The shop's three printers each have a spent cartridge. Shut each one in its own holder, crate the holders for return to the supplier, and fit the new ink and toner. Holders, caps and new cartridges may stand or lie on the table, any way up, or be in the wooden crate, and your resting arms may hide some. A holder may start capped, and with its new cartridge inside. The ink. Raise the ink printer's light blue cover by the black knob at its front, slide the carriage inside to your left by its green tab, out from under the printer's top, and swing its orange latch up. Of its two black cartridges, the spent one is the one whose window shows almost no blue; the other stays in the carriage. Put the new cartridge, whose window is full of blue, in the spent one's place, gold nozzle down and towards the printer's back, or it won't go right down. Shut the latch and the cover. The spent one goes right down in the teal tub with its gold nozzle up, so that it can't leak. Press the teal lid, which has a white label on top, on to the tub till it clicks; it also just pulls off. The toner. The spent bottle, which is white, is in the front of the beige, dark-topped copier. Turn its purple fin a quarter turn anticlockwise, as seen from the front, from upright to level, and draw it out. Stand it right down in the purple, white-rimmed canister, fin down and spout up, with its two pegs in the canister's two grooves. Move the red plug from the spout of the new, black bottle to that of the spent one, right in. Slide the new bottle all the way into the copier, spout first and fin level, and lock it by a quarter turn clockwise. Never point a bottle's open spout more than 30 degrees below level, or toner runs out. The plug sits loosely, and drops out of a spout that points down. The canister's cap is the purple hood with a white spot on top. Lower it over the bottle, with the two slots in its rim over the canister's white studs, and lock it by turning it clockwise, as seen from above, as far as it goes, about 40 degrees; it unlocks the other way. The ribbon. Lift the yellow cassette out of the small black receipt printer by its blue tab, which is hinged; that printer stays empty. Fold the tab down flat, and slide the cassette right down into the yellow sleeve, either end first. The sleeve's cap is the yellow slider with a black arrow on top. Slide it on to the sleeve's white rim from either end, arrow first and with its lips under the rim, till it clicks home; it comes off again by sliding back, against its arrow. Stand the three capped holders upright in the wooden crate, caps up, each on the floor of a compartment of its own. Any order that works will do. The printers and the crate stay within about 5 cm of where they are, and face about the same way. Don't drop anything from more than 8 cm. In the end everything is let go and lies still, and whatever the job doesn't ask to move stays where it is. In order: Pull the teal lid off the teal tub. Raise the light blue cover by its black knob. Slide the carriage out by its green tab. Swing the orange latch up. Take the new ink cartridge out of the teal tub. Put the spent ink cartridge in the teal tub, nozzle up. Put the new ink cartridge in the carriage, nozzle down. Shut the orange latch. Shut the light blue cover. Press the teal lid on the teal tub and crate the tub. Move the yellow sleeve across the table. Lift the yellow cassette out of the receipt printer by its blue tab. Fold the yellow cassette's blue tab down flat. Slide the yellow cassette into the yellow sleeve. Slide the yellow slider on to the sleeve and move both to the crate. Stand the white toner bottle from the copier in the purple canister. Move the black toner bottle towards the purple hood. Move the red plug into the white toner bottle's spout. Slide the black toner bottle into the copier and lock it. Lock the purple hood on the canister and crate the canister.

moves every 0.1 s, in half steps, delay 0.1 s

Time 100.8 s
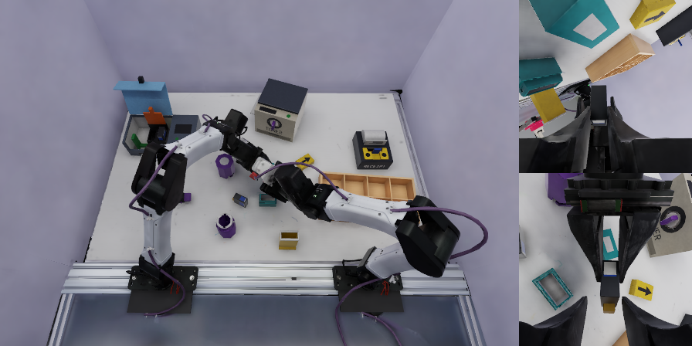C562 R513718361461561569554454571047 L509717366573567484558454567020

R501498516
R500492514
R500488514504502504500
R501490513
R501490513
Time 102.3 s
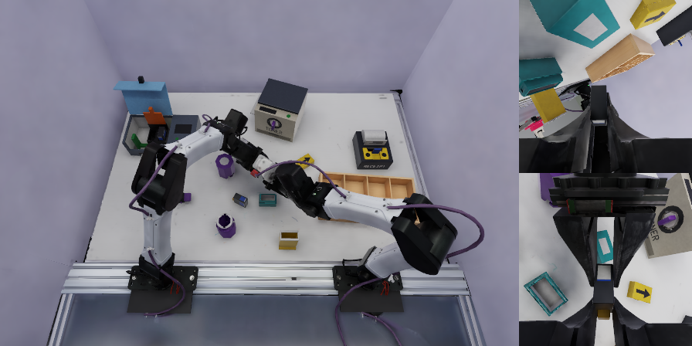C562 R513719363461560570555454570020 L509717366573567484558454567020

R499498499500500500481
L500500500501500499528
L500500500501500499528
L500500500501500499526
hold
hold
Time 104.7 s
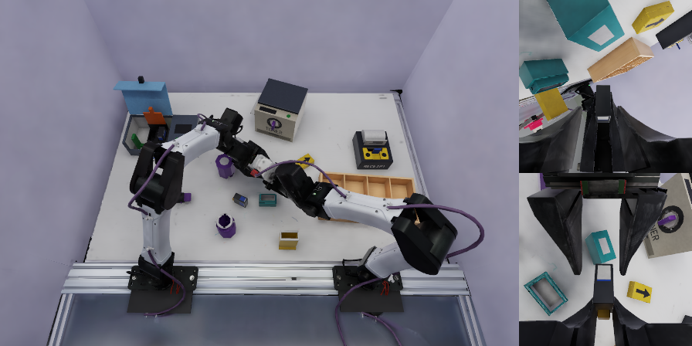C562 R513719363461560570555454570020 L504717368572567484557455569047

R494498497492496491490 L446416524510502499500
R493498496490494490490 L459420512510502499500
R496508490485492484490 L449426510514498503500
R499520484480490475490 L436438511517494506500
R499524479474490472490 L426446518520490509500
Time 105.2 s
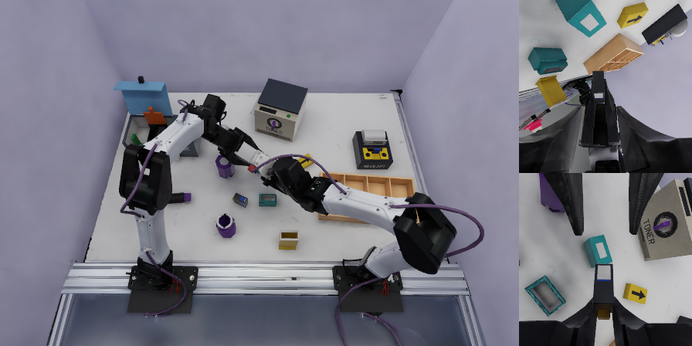C562 R512715364462562569553454571020 L494705372573568490554452569047

R498524477473488471490 L413464524526486514500
R501526472470486468490 L406484525529482516500
R502528468470484468490 L406502523526482519500
R504530466466484466490 L403516525528482521500
R504530463466484466490 L403518537531482521500
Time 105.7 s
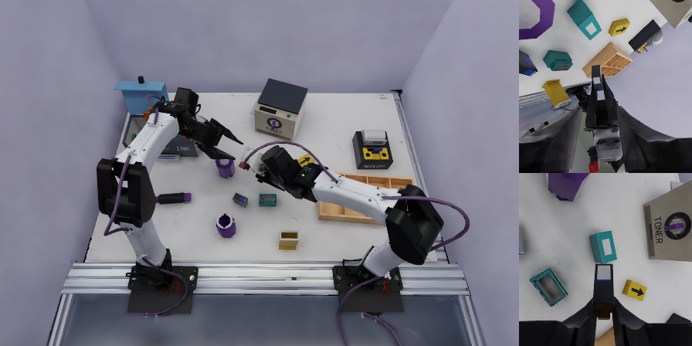C562 R510715364469575559544456578020 L479697375570571507549445568047

R504530463466486466490 L406518537532482519500
R507530461466486466490 L403516540533482521500
R510530461466486466490 L408516537533484521500
R511528462468486469490 L415516536532486519500
R512526464471488472490 L431518532528488518500
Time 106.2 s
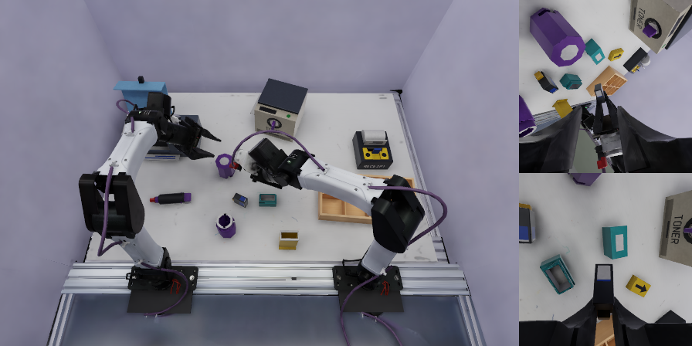C562 R509715362478586546533462586020 L462699379562574527544439566047

R512526461467486468490 L454514527519494515500
R511524459462484462490 L474512522514498512500
R507524458457482458490 L485508519510500510500
R513526452453482453490 L488508517508500509500
R520528445452482449490 L487510515508500509500
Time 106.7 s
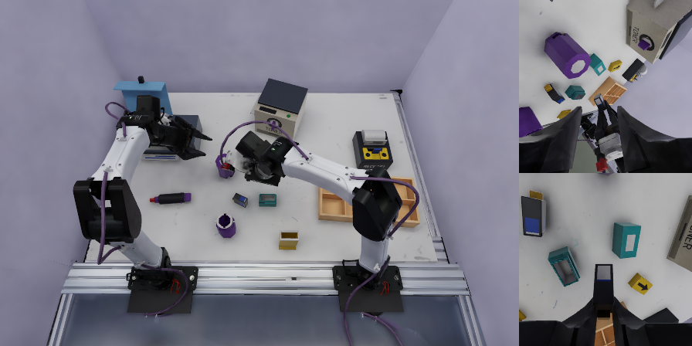C562 R507716361489594533522470593020 L456700381558574534544436563047

R526526443451482448490 L488508514507500507500
R530528441452482449490 L490508512505500506500
R534528443453484453490 L491508508
R536526444457486458490 L494506505
R534524449463488464490 L497506503
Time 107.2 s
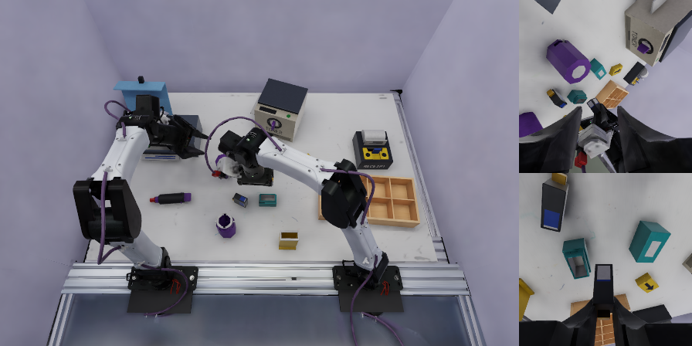C562 R505719358508599514509485598020 L455700383556574537546435561047

R531522451466490466490 L500506500
R528520454468490469490 L500504500
R525516460474492475490 L500504500
R527512464478494480490 L500504500
R528508465482496484490 L503504500
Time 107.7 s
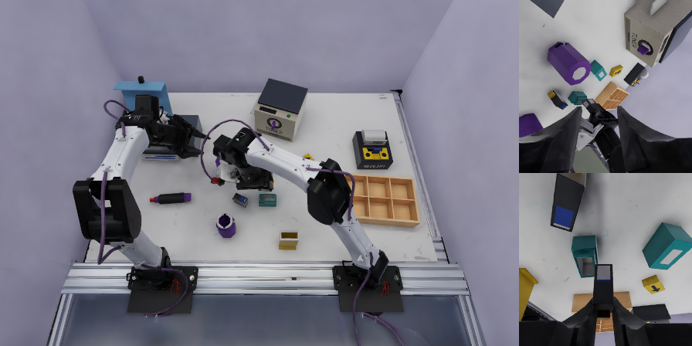C562 R506722355518598505504494600020 L454700383555574537546435561047

R525504468483498485490 L503504500
R522506471485498487490
R522506471485498487490
R521506472486498488490
R516506476488498490490
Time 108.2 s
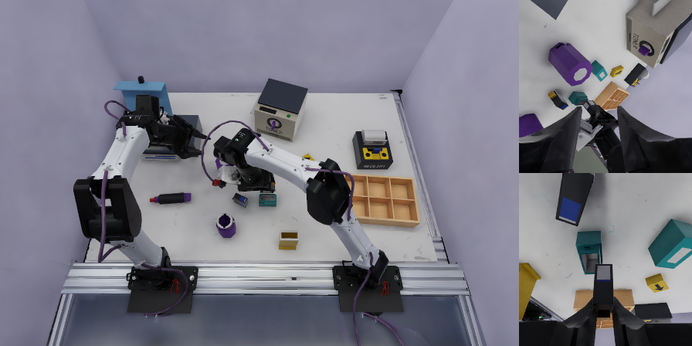C562 R507721354521598502503497600020 L454701383555575537546436561047

R512508483490498493490
R510508490495500494490
R506506497
R503504500
hold
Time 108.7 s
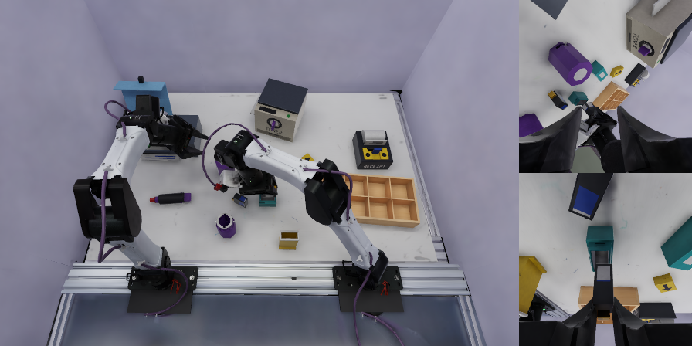C562 R509722351525597498502502600020 L454701383555575537546436561047

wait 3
R499504499
R496510496500500503490
R492514494500500506490
R487510495501500507490
R484504501504500510490
R483496502504500510490
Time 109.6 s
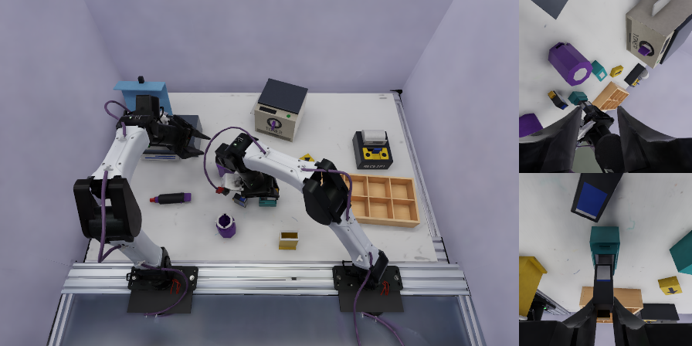C562 R510725350527596496502504600020 L454701383555575537546436561047

R484494504504500510490
R486492505505500509490
R486492505505500509490
R486492505505500509490
R487492504505500509490
R487490504504500507490
R490490504504500507490
R494490503
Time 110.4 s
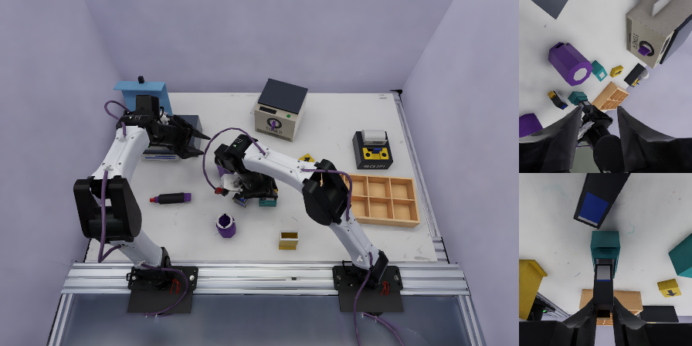C562 R509725350525597497501503600020 L454701383555575537546436562047

R497492503
R501492501
R507494499
R509494497
R509496497
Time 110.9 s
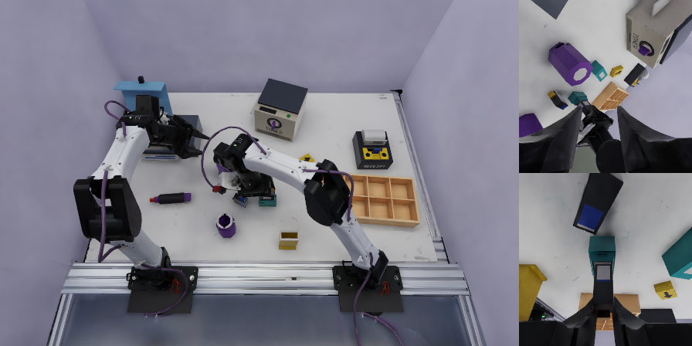C562 R507725350521598499501501600020 L454701383555575537546436562047

R509496497
R509498497
R509498497
R506498497
R504498499
R504500499
hold
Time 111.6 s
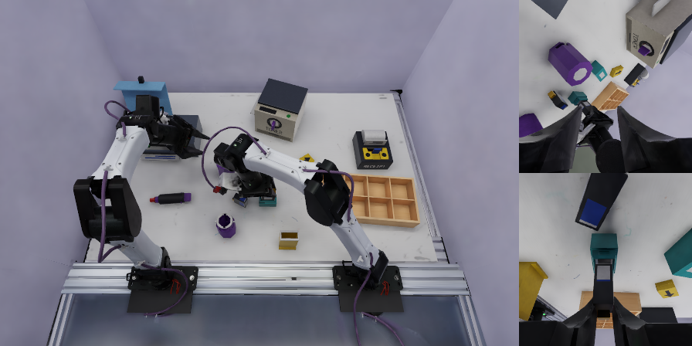C562 R508724350523597498501502600020 L454701383555575537546436562047

hold
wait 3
R503504503
R503508506500502500490
R501512507
R500514506
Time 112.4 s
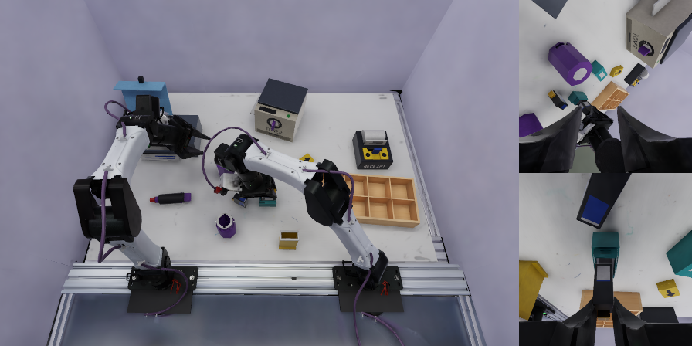C562 R508725350523597497501502600020 L454701383556575537546436562047

R498516507
R497518508
R494522508
R493526510
R493532510
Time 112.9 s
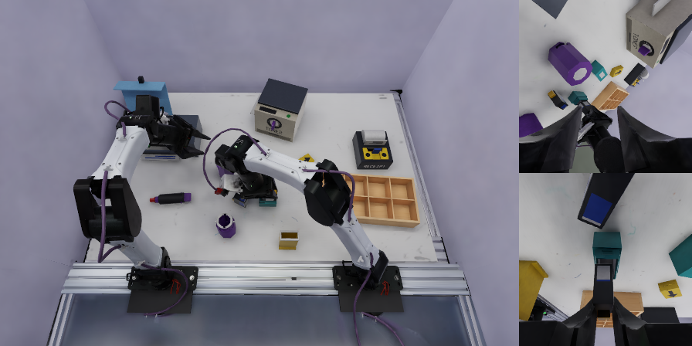C562 R509725349524597497501503600020 L454701383556575537546436562047

R493538510
R500500500500500500490
hold
hold
R497502503
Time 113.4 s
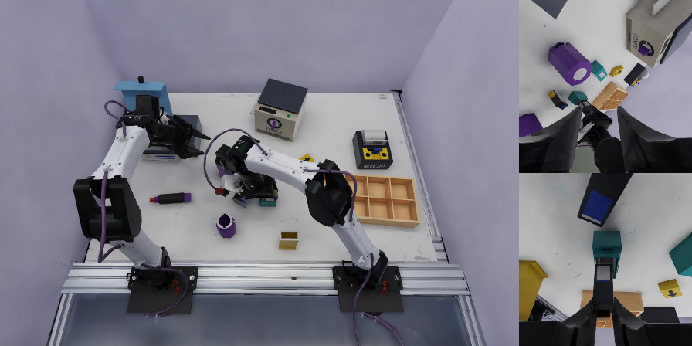C562 R509725349524597498501502600020 L454701383556575537546436562047

R497502503
R493492507
R490482512500502503490
R490484512
R496498507
R504512502496502496490
R503516500496502496490
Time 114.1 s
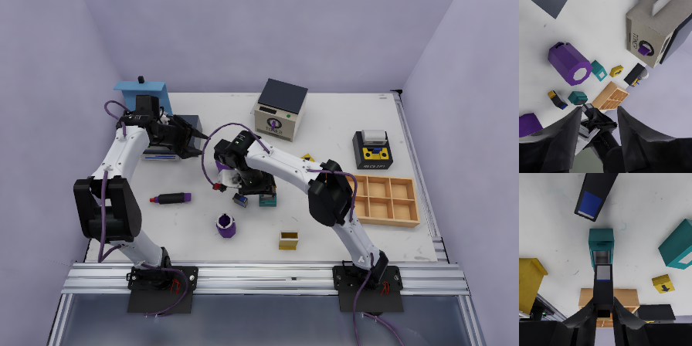C562 R507721351521598500502500600020 L454701383556575537546436561047

R500516503
R500516503
R500516503
R500516503
R499512501
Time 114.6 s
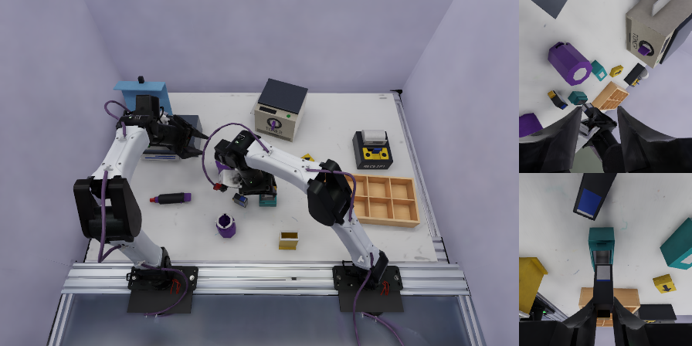C562 R508722351522598499502501600020 L454701383556575537546436561047

R497504500
hold
R496498501
hold
hold
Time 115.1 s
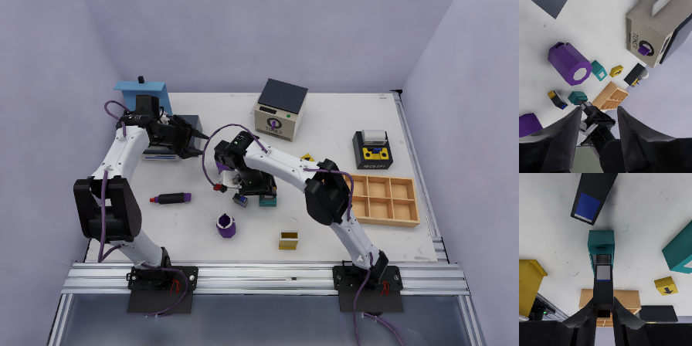C562 R508723351523597498503502600020 L454701383556575537546436561047

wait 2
R496502496500498500490
R493506493
R490508490500496500490
R493508493
R493508493
R493508493
R495508494
R496508496
R497506497
R501506499
R503506497
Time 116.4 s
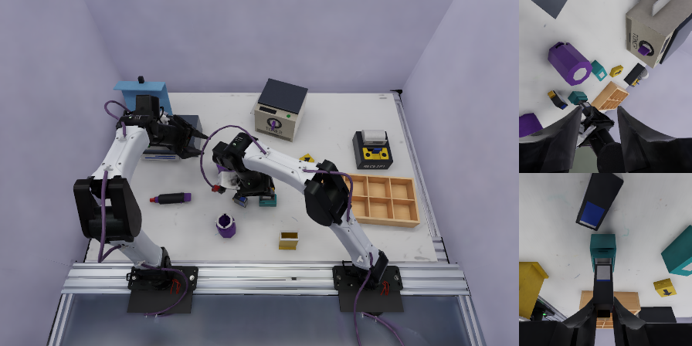C562 R506723350522598499502501600020 L454701383556575537546436561047

R504504499
hold
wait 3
R503502503
R504506504
R504510504
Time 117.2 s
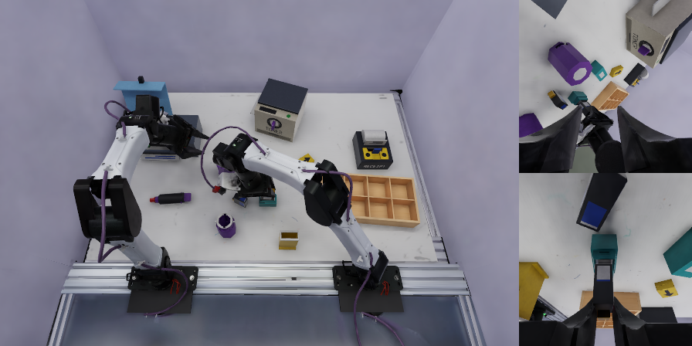C562 R507724350523597498502502600020 L454701383556575537546436561047

R503512506
R501512504
R500512506
R501516504
R500518506
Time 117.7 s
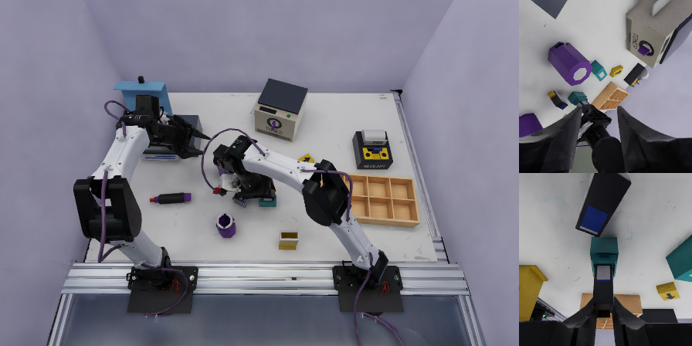C562 R507726350523597498501502600020 L454701383556575537546436561047

R500520506
R500520506
R501516507
R501518507
R500518506
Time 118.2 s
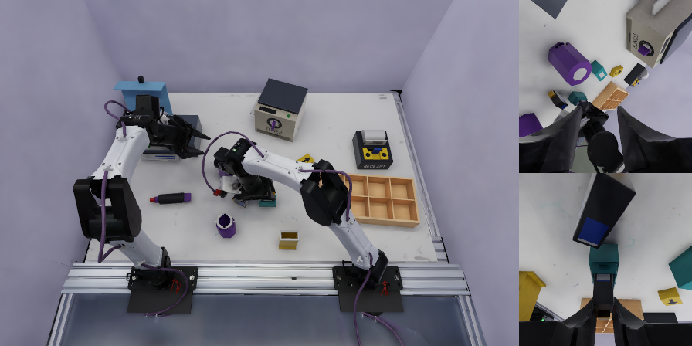C562 R507729350523597498502502600020 L454701383556575537546436561047

R501516504
R501518504
R500518506
R500514506
R500512506
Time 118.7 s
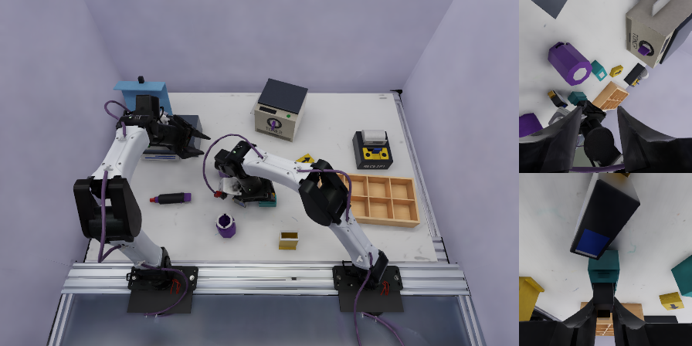C562 R507732350523597498501502600020 L454701383556575537546436561047

R501512504
R500500500
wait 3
R498502504501500501528
R498502504501500501528
R499500501501500501526
hold
hold
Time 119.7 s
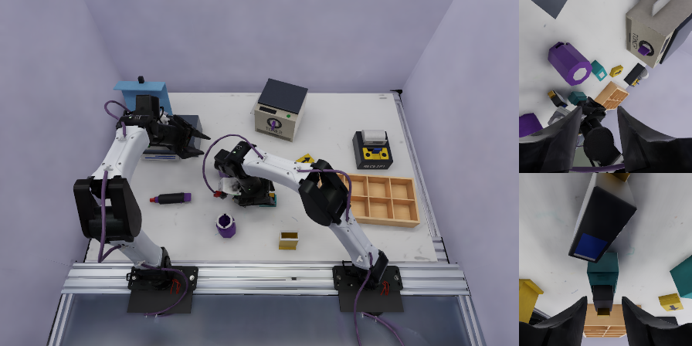C562 R507732350522597499501501600047 L454701383556575537546436561047

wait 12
R492482500 L506502495503508503500
R480466499 L513504490504516504500
R474450502 L517508486508528509500
R467446503501502501500 L523510481510538510500
R501450507501510501500 L529516475511546512500
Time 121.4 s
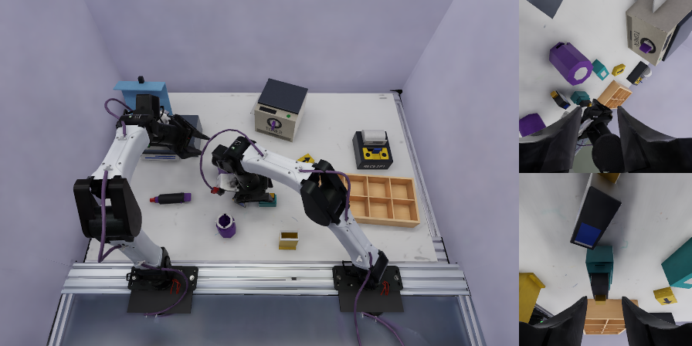C562 R504727351520598500501500600047 L455700382556575536550435557047

R534454515503520503500 L529520470512548513500
R542466515503520503500 L522518474510540510500
R553450524510524510500 L519514474510538510500
R556430530517528515500 L518512478508538509500
R554424528519528518500 L519514479508538509500
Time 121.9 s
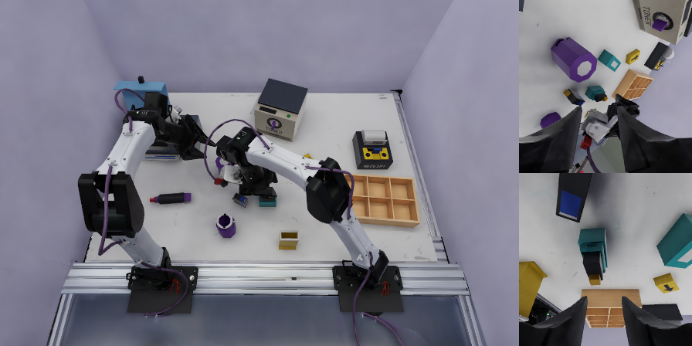C562 R510721353521598498510500600047 L458702379558577528566436540047

R553422536523530522500 L522516477508540509500
R557430537523530522500 L522518474508540509500
R554438537522528520500 L521514472508540509500
R553438538523530519500 L521514472508540509500
R550436541525530521500 L519514474508540509500
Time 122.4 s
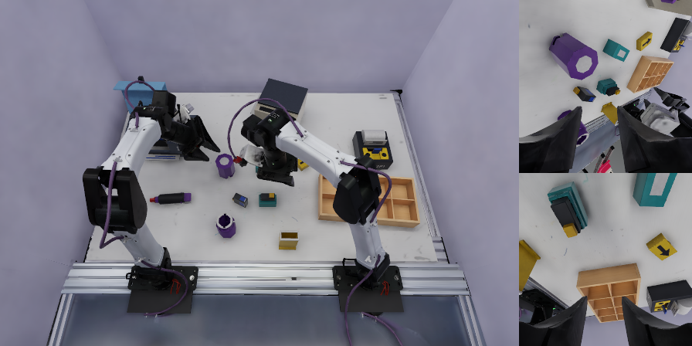C562 R523708357513599503527494596047 L461704376559578520575438521047

R548438540523528519500 L519516474508540509500
R553436541523528519500 L519516474508540509500
R555434541523530519500 L519518474510540510500
R553436538522528520500 L516516476510538510500
R553430538522528520500 L515518475508538512500
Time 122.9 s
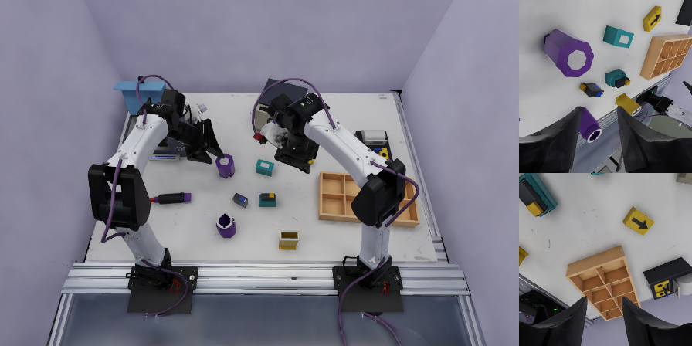C562 R535699362506599511544487589047 L465705373559580512580440501047

R553426538525528521500 L513518476510540513500
R550424538525528521500 L511520476508538514500
R553420536525528521500 L511522476508538514500
R556418533525528521500 L509522475508538514500
R554420531525528521500 L508522476508536514500
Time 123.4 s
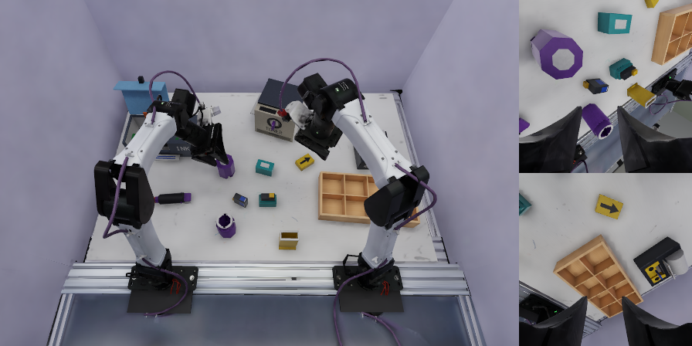C562 R547689368501598519560484579047 L468706370558581505580444480047

R535438519521518516500 L509522475511542517500
R512456513517510512500 L511524473512546519500
R496472507513504507500 L514524471514552520500
R490478510510502507500 L512526469514554520500
R490478512513502507500 L511526468514554520500
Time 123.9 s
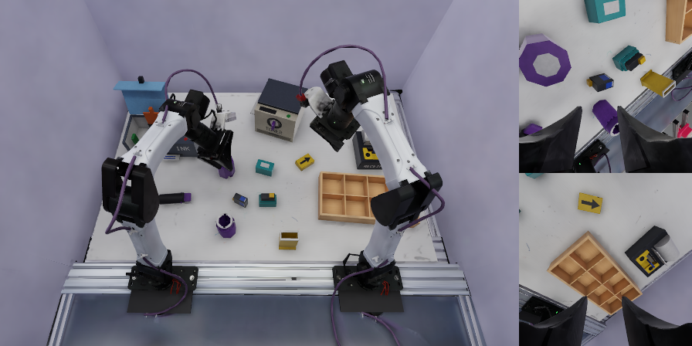C562 R554683370499597524568483571047 L472708366553585498575452456047

R490478512513502507500 L509526469514554520500
R491482514511502506500 L508526471514554520500
R493484513510502505500 L509524472516554520500
R494488511510500505500 L506524472515554522500
R494494508506500503500 L506524472515554522500
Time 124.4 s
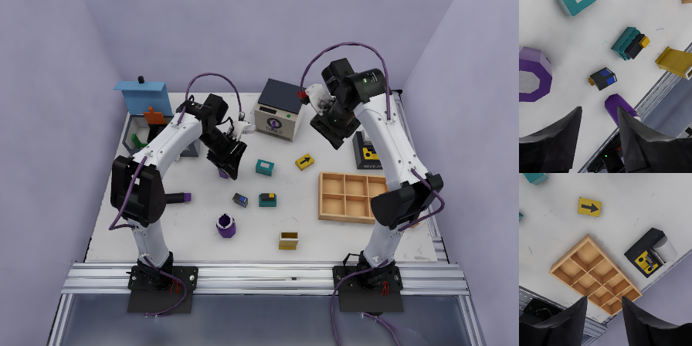C562 R553681371497596527569482570047 L477710361545589491561463430047

R497498506 L506524472515554522500
R497502503 L506526475515554522500
R499504501 L505524473515554522500
R499504501 L505524476515554522500
R499504501 L505522476515554522500
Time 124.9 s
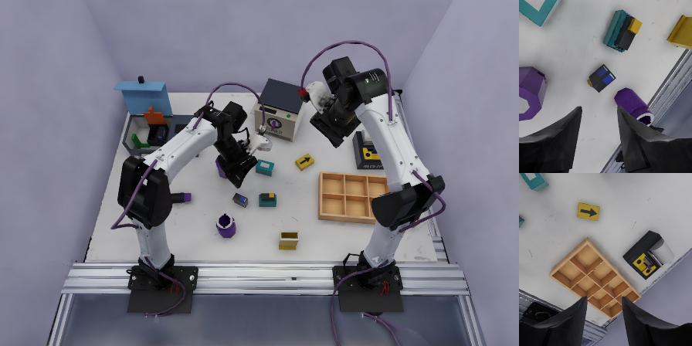C562 R553679371496595529569481570047 L481713356533594488535476410047

R499504501 L505522476515554522500
R500504500 L505522476516554520500
R501504501 L503522477516552520500
R501504501 L503522477516552523500
R501504501 L502524476516552523500
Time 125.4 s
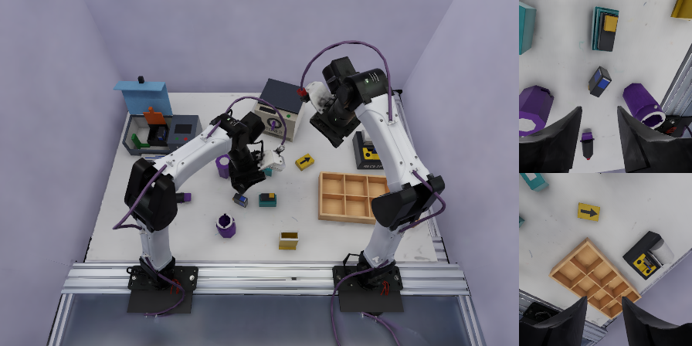C562 R553679371496595529569481570047 L485715353524596489510486401047

R501504501 L502528476516554523500
R501504501 L501530475515554524500
R501504501 L498532474516554526500
R501504501 L498536474516554526500
R501504501 L496540476516554526500
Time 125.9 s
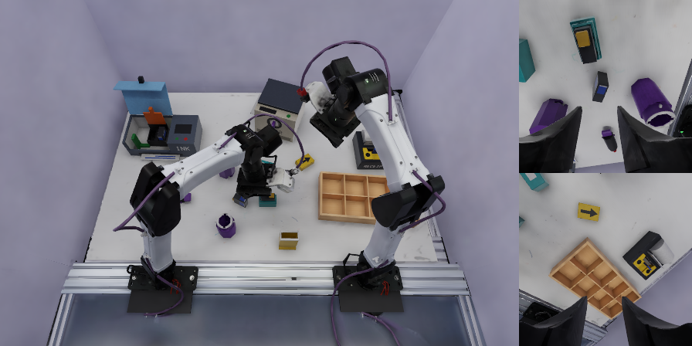C562 R553679371496595529569481570047 L489716348514599494479497402047

L498540480518552525500
L490546490515542522500
L486548497511530517500
L481548504508520514500
L480544505507516513500
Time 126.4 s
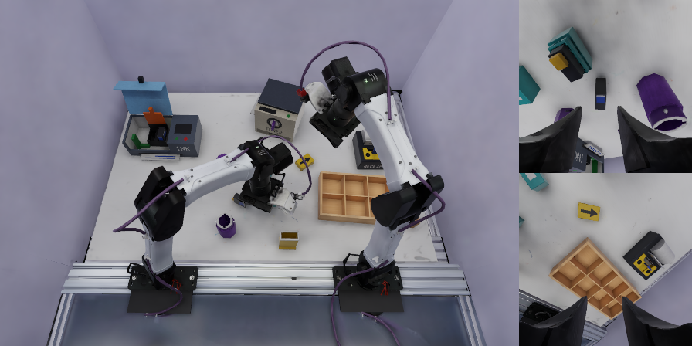C562 R553680372496596529569482570047 L491721345506600499456501410047

L483542502507514513500
L482540501504512513500
L482540498504512513500
L482540495504512513500
L482536495502508511500
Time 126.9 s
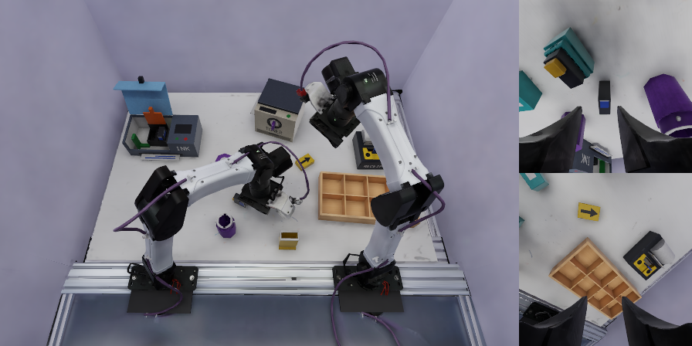C562 R553680372496596529569482570047 L491724346505600501451503413047

L483528494502506511500
L485522495501506510500
L483522494501506513500
L482522492500504511500
L480522491500504511500
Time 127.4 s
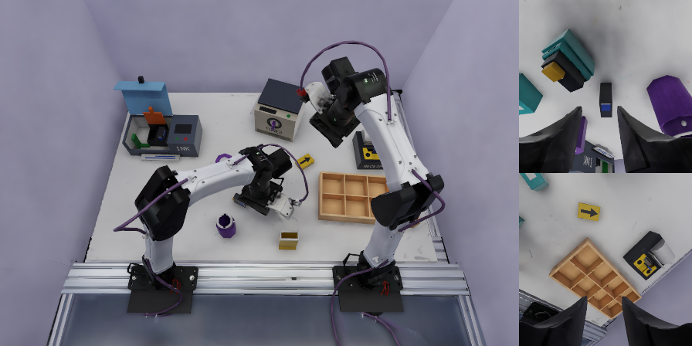C562 R553680372496596529569482570047 L491726347504600502449504414047

L483518491500504511500
L489512494500504508500
L496504498
hold
hold
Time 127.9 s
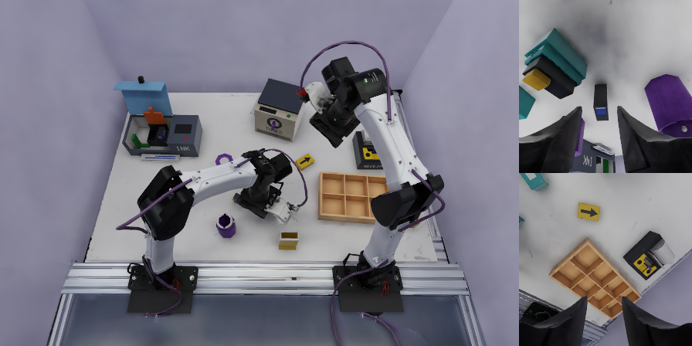C562 R553680372496596529569482570047 L489729346500600502447502415047

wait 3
L494504500500496500500
L493508501
L491514505500494500500
L493514510501492499500
L494514514502492496500
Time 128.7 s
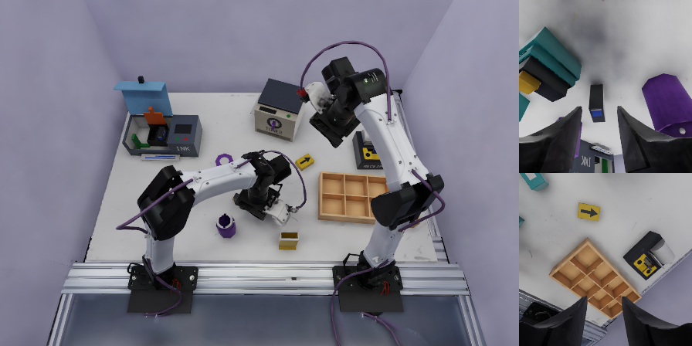C562 R553680372496596529569482570047 L487730345498600501447500415047

L494516514502490496500
L492516515503490497500
L494516517503490497500
L495518515503490497500
L494520514501490499500
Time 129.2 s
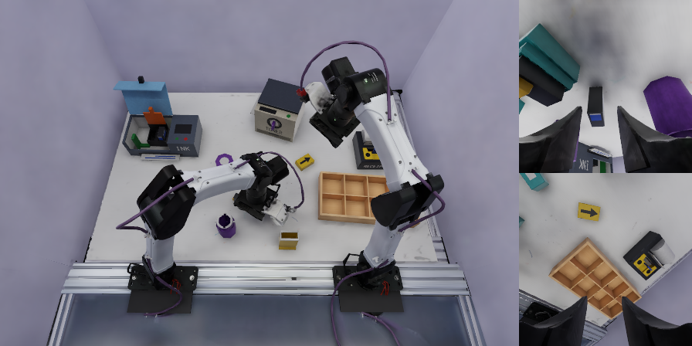C562 R553680372496596529569482570047 L486732346498600501448500414047

L492522515501488499500
L494520514501488499500
L495514513503490497500
L497508511503492497500
L500504511503492497500
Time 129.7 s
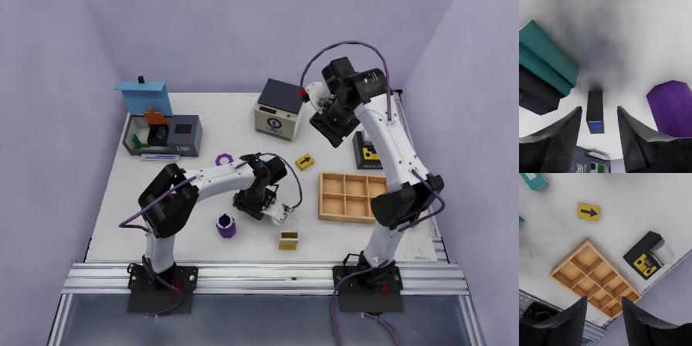C562 R553680372496596529569482570047 L485735346497600501450500413047

L501500510503492497500
L501500510503492497500
L500500511503492497500
L500500508503494497500
L500500506
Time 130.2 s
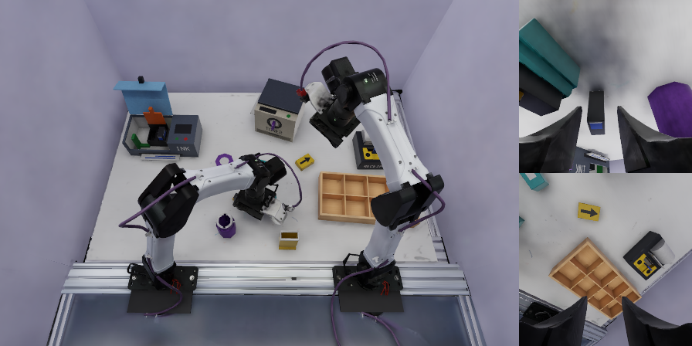C562 R553680372496596529569482570047 L485736347498600502452501413047

hold
hold
hold
hold
hold
L500498500499500499460
